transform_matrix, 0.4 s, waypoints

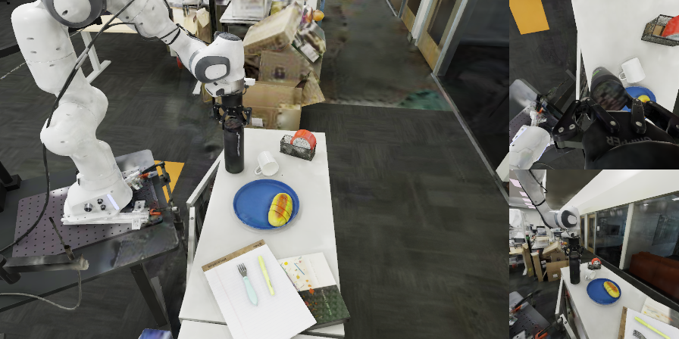R 480 46 203, -1 0 -100, 79 -62 0, 69. Camera 164 -906 928, 29 67 -68, 92 -39 0
matrix: 0.617 0.787 -0.006 0.480 0.787 -0.617 -0.003 0.046 -0.006 -0.003 -1.000 0.203; gripper: 0.069

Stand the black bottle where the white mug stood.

matrix: 0.617 0.787 -0.005 0.480 0.787 -0.617 0.002 0.046 -0.001 -0.005 -1.000 0.200; gripper: 0.034
